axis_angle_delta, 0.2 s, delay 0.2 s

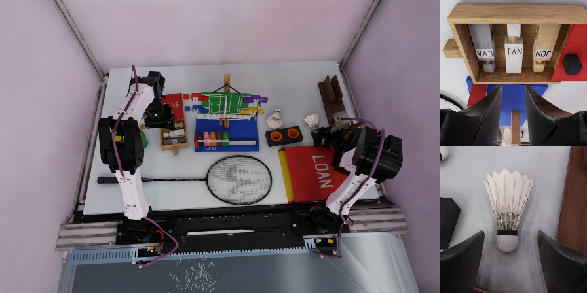R 372 -383 31, 92 26 -28, 27 -96 0, 62. L 395 221 84, 1 0 -100, 99 11 1, 25. Camera -184 38 978, 47 -1 -88, -4 -100 -2

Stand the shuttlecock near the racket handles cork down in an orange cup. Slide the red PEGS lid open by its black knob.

right position: -1.2 0.8 1.5; rotation: 0.21 0.98 -0.06 7.1; gripper: 6.2
left position: -2.7 -3.0 -3.6; rotation: -0.04 1.00 0.04 8.5; gripper: 2.5
